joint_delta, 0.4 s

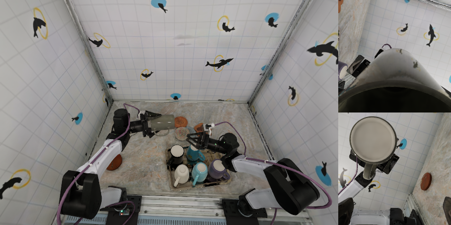R joints 27 82 25 60 -48 74, 261 -32 231, 26 96 5, 33 -5 -94, 95. L joints -7 73 46 14 65 -94, 313 119 288, 32 -94 -9, 30 1 96, 80. Camera -124 46 864, 66 3 -75, 4 -100 -1

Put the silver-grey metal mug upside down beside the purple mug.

R502492518517481496501 L501500476494536486459
